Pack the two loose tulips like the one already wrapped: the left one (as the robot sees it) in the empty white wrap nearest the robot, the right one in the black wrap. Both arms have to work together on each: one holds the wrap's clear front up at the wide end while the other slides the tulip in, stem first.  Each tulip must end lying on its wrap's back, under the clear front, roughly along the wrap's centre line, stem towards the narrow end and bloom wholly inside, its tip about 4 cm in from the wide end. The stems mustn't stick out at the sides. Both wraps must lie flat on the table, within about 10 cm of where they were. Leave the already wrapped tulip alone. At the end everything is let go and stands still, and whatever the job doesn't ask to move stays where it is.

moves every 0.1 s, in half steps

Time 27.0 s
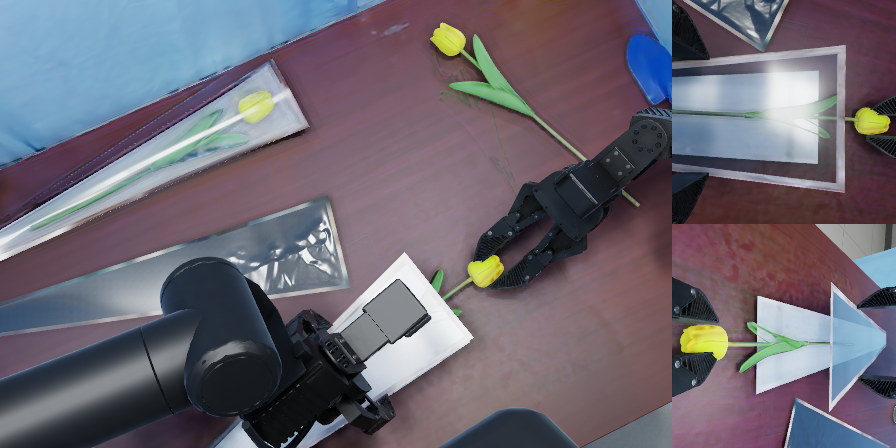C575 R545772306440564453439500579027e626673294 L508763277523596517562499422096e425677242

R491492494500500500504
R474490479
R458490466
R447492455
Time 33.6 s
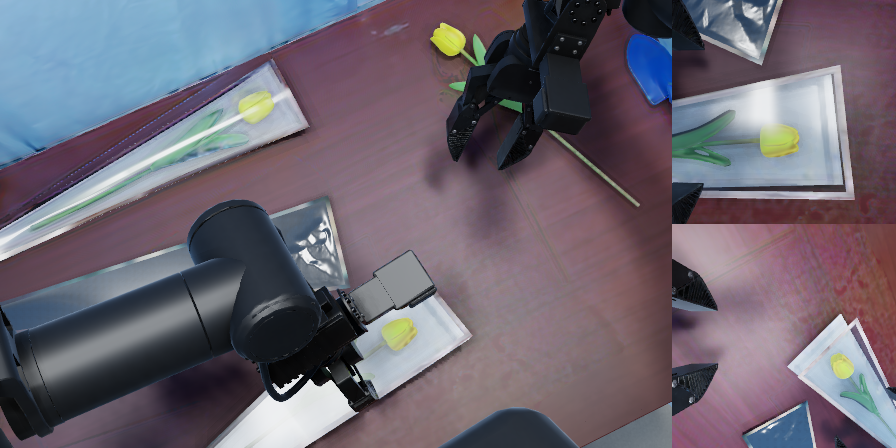C575 R540755337476588460403478512050e602673309 L503769284513599507552499415108e434673252

R490494530512486503500 L465496534500516506500
R498500538515478500500 L454502540497526507500e502440527
R492498538513482499500 L453498544499524508500e501438524
R491500539514482501500 L449500547501522509500
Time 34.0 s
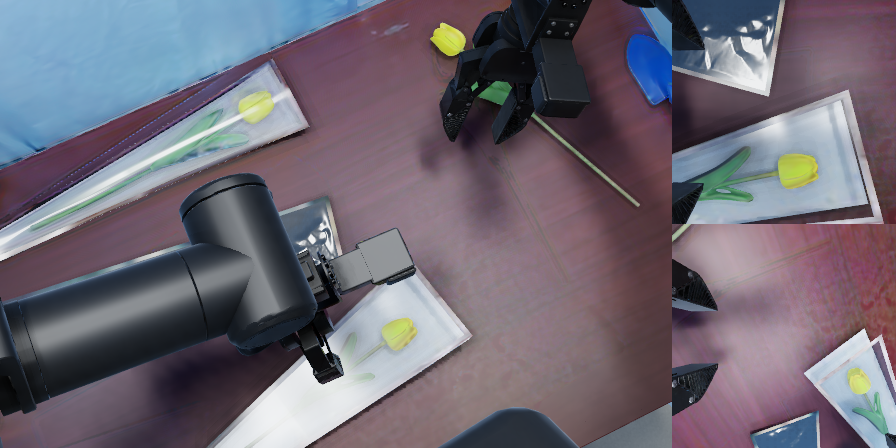C575 R540756344481592466402478496050e591672313 L495769291510599504537500407108e434663256

R496504542517478500500 L449504548498524506500
R492500538513482501500 L450504545500520506500
R487498538513482501500 L448510544500512506500
R489496543515480500500e441446518 L450518545499510504500
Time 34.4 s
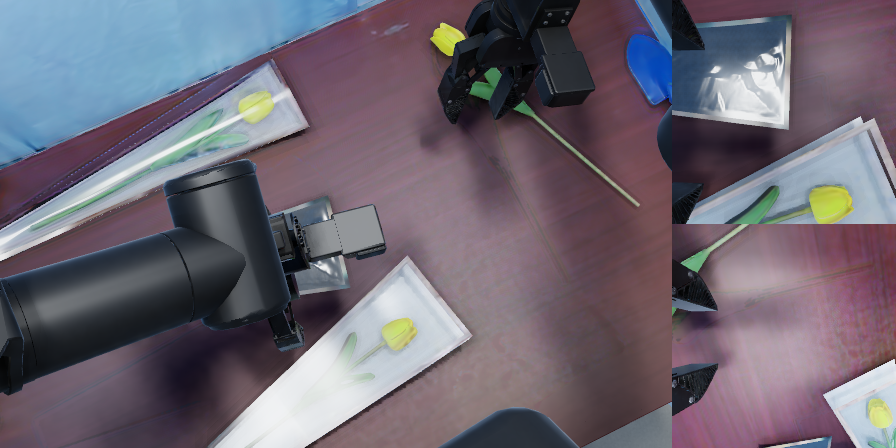C575 R540757351485595473404479479050e576666316 L486770301508600501525499403108e435657258

R494496543515480500500 L449518547500506504500e499510497
R497500546518476498500 L457526539e498526493
R500506554523468496500 L469538531
R498508555523466496500 L480532518
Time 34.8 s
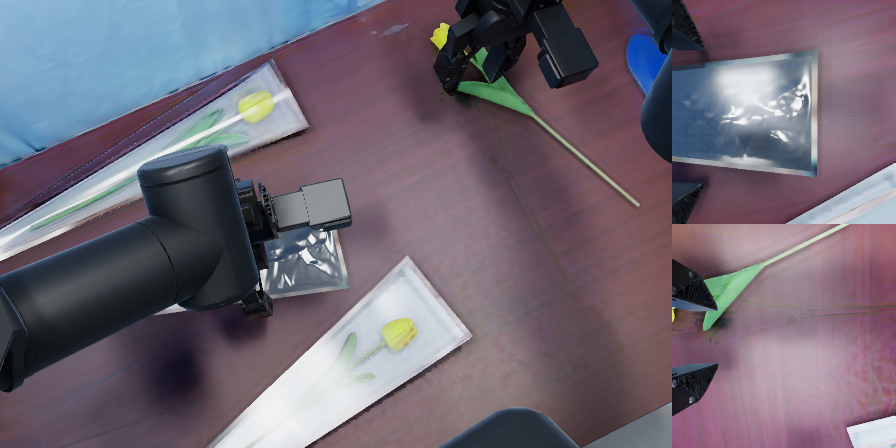C575 R539758361489598484410484460050e570660318 L478776309506600502523500403108e435659258

R498508555522466498500e492480503 L490522503
R499508551520468497500 L501512496
R511508548520472493500 L501506498
R505506532514480497500 Le497516492
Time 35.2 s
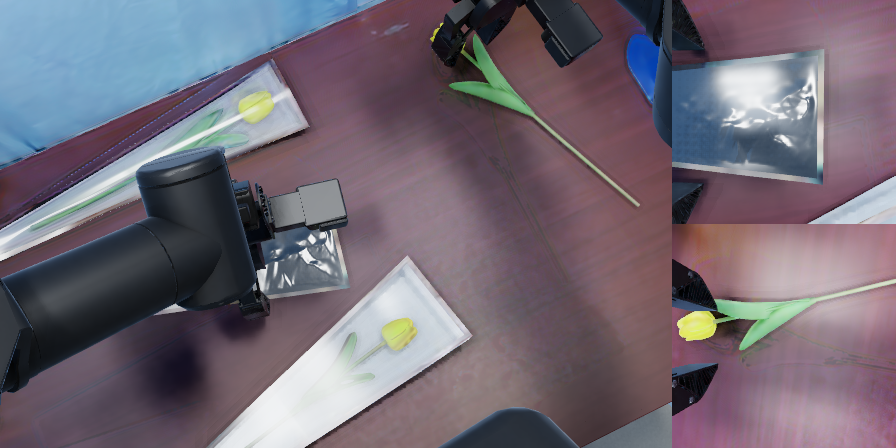C575 R539760372492600497420492441050e570657318 L477777309506600501523500403108e436661258

R499504523509484499500 Le495518491
R503506525510484497500 L504502495
R498506521509486499500 L503500497
R497504514506490500500
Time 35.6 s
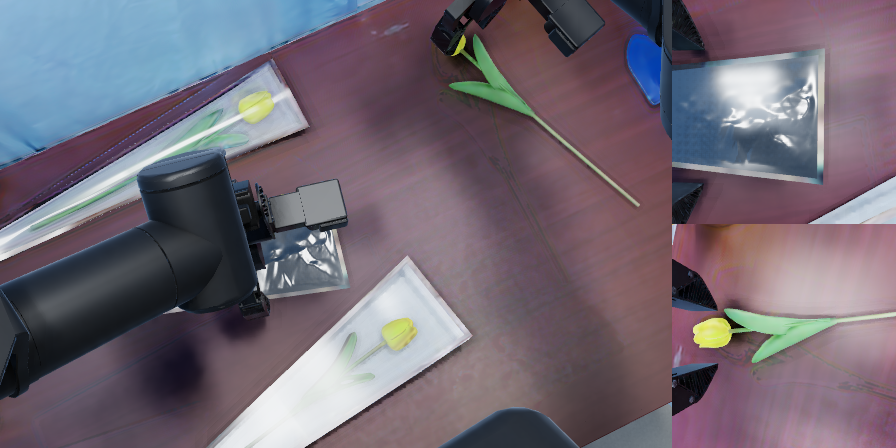C575 R539760376492600502426496433050e571657318 L478778309506600501523500403108e435663257

R503502514507492498500
R501502509504492500500
R501502509504492500500
R500504511505492498500 Le495514491
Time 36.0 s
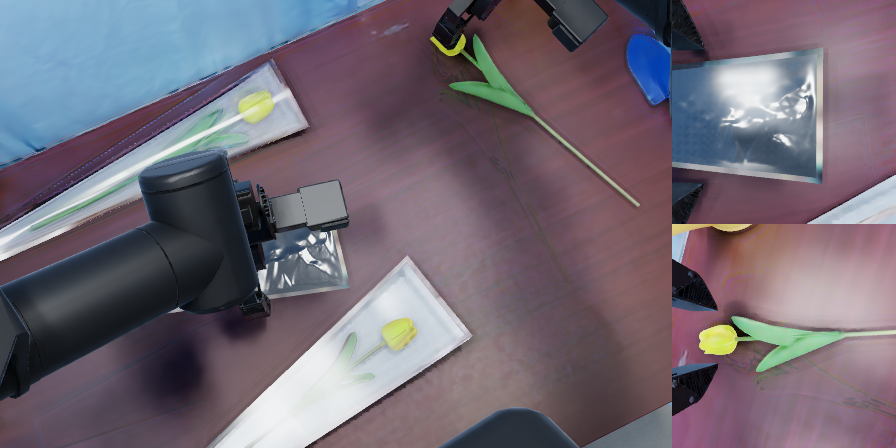C575 R539761379492600506429499429050e572657319 L477778309506600501523500403108e435663257

R500504511505492498500 Le495516491
R497502507 L503502497
hold
hold
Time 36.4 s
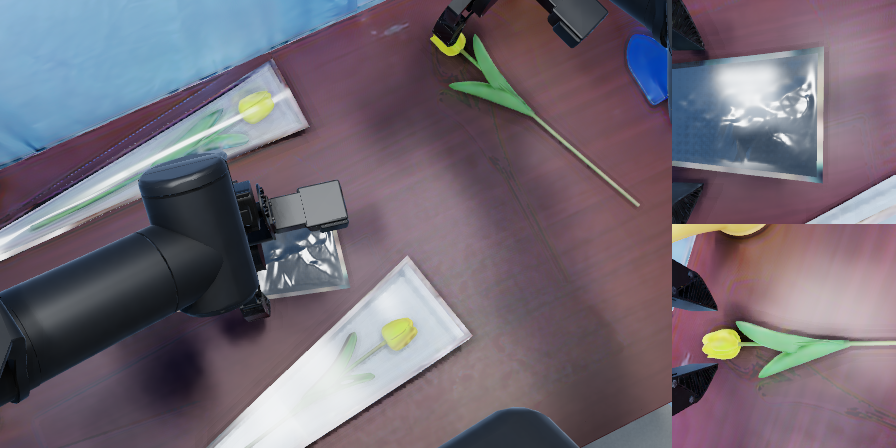C575 R539761380493599507431500427050e572657319 L478778309506600501523500403108e435665256

hold
hold
hold
hold
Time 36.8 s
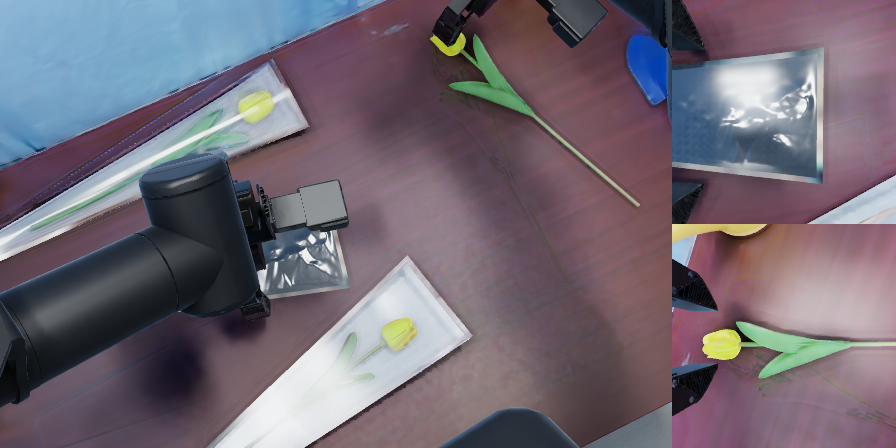C575 R539761380493599507432500427050e572657319 L478778309506600501523500403108e435665256

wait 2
L500504500
L502512501
L502520501
L502522501
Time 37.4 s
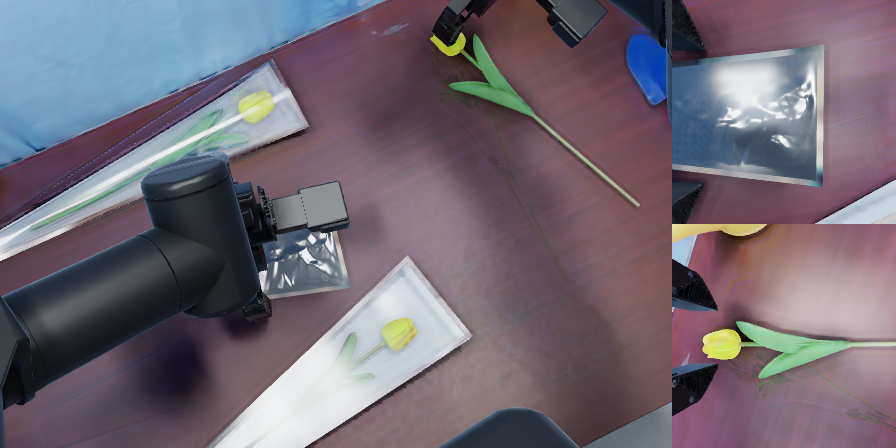C575 R539761380493599507432500427050e571657319 L478780309507600501523500403108e435667256

L500520500
L499516502
L501514503e503522493
L500514500e501522492
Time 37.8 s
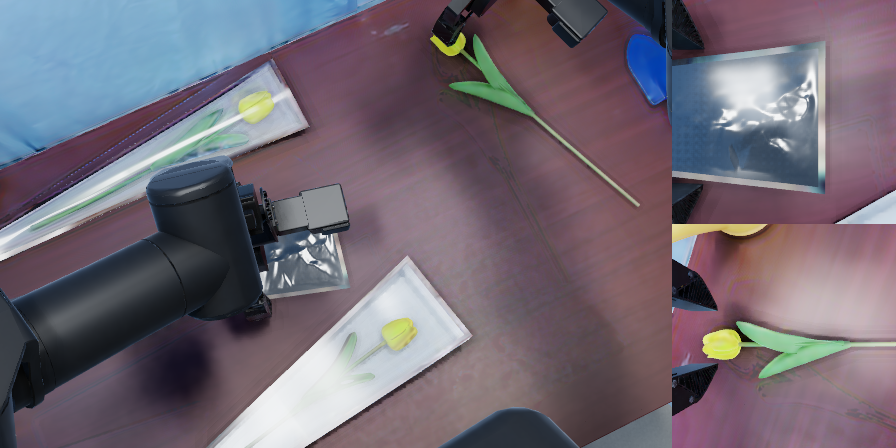C575 R539761380493599507432500427050e571657319 L478782309506600501523500403109e436669255

L501508496
L500498496
L498490495500500500493
L499488497500500500493
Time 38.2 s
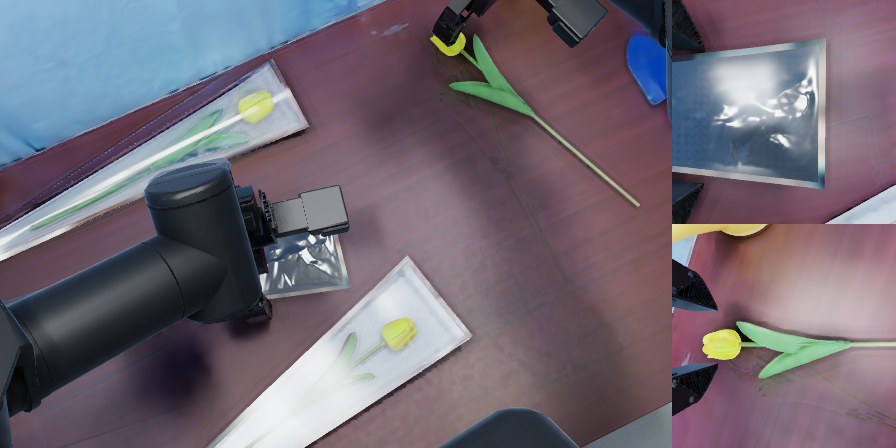C575 R539761380493599507432500427050e571657319 L478782309506600501523500403106e435669255

L499492504500500500486
L499496502500500500489
L500498500500500500486e496510494
L501502496500500500487e498512493
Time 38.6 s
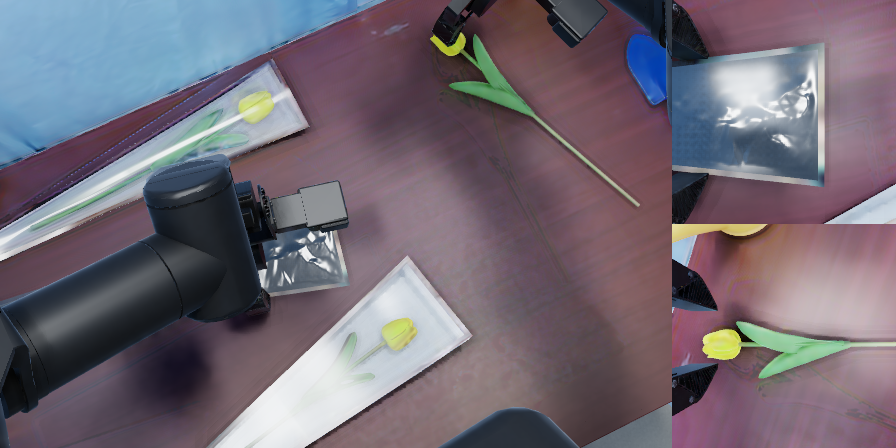C575 R539761380493599507432500427050e571657319 L478780309506600502523500403096e435669255

L501504496500500500489
L501504496500500500493
L501504496500500500493
L501504496498500499493
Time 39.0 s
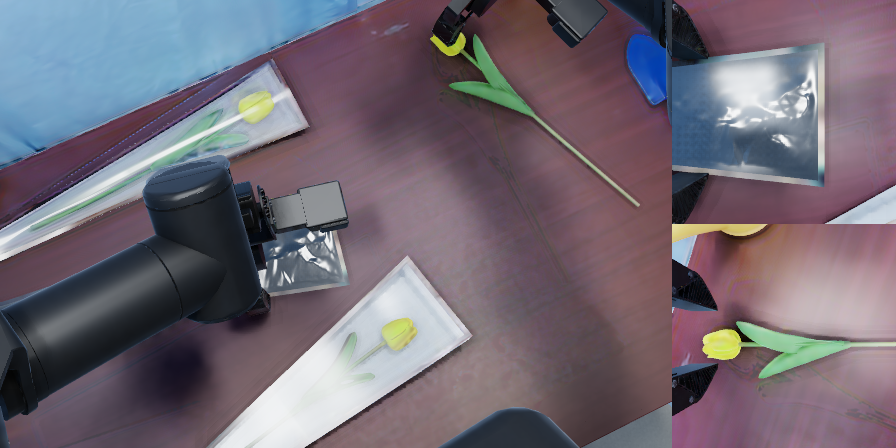C575 R539761380493599507432500427050e571657319 L478780309506600502523500403096e435670254

L501504496
L501504496
L501504496
L500500500
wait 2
